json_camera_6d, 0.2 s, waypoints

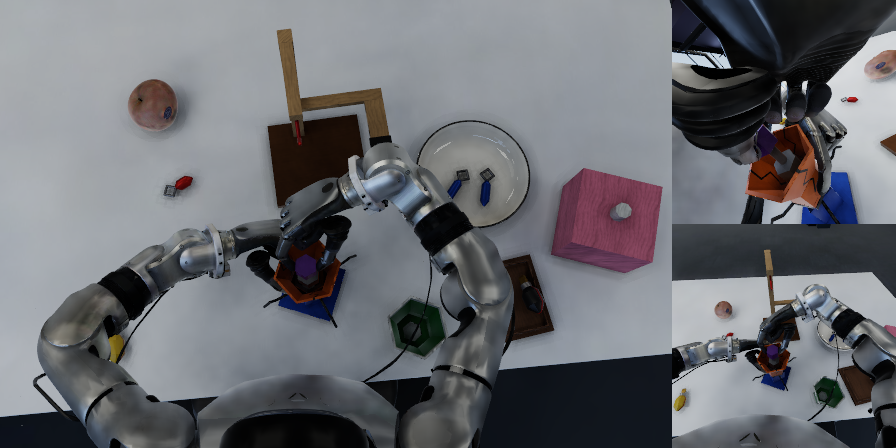R -38 53 793, -3 86 51, 100 4 0, 25, tips -12 -77 136, -11 -114 134, 0 -77 86, 15 -79 83, 27 -83 74. L -46 73 878, 59 74 32, 73 -66 17, 53, tips -4 64 136, -6 131 132, 6 81 79, 21 83 75, 35 84 71. Camera 956, 0 -26 -97
{"right": {"position": [-0.038, 0.053, 0.793], "rotation": [0.022, -0.513, 0.858, 0.999, 0.039, -0.002], "gripper": 0.025, "thumb": [-0.012, -0.077, 0.136], "index": [-0.011, -0.114, 0.134], "middle": [0.000, -0.077, 0.086], "ring": [0.015, -0.079, 0.083], "little": [0.027, -0.083, 0.074]}, "left": {"position": [-0.046, 0.073, 0.878], "rotation": [-0.338, -0.133, 0.932, 0.730, -0.662, 0.170], "gripper": 0.053, "thumb": [-0.004, 0.064, 0.136], "index": [-0.006, 0.131, 0.132], "middle": [0.006, 0.081, 0.079], "ring": [0.021, 0.083, 0.075], "little": [0.035, 0.084, 0.071]}}

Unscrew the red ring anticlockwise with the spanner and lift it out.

{"right": {"position": [-0.036, 0.053, 0.794], "rotation": [-0.050, -0.502, 0.864, 0.997, -0.071, 0.017], "gripper": 0.015, "thumb": [-0.012, -0.077, 0.136], "index": [-0.011, -0.114, 0.134], "middle": [0.000, -0.077, 0.086], "ring": [0.015, -0.079, 0.083], "little": [0.027, -0.083, 0.074]}, "left": {"position": [-0.046, 0.073, 0.878], "rotation": [-0.338, -0.133, 0.932, 0.730, -0.662, 0.170], "gripper": 0.043, "thumb": [-0.004, 0.064, 0.136], "index": [-0.006, 0.131, 0.132], "middle": [0.006, 0.081, 0.079], "ring": [0.021, 0.083, 0.075], "little": [0.035, 0.084, 0.071]}}
